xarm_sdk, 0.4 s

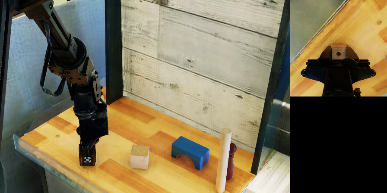R 283 180 13, -1 -1 -100, 68 73 -1, 30. Camera -85 -266 508, 63 54 -55, 65 -76 0
arm.set_servo_cartesian([282.8, 180.2, 12.7, -179.3, 0.1, 137.1])
arm.set_gripper_position(450)

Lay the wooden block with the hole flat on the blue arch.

arm.set_servo_cartesian([285.3, 180.1, 16.9, -179.7, 0.2, 136.6])
arm.set_gripper_position(0)
